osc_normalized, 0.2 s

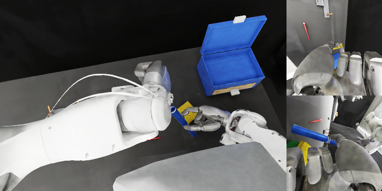R 368 -139 110, -13 95 -28, -86 3 51, 20, tips -40 -81 196, -37 -107 195, -19 -77 100, 0 -79 94, 19 -84 81. L 474 -15 291, 54 32 -78, 65 -75 15, 14, tips -40 86 193, -38 107 193, -17 76 101, 2 78 95, 22 81 85. Camera 191 52 875, 38 -8 -92, -20 -98 0

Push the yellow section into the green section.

[0.000, 0.000, 0.000, 0.000, 0.000, 0.000, 1.00, 0.000, 0.000, 0.000, 0.000, 0.000, 0.000, 0.000, 0.000, 0.000, 0.000, 0.000, 0.000, 0.000, 0.000, 0.000, -0.004, -0.053, -0.047, -0.024, 0.003, 0.013, 1.00, 0.000, 0.000, 0.000, 0.000, 0.000, 0.000, 0.000, 0.000, 0.000, 0.000, 0.000, 0.000, 0.000, 0.000, 0.000]
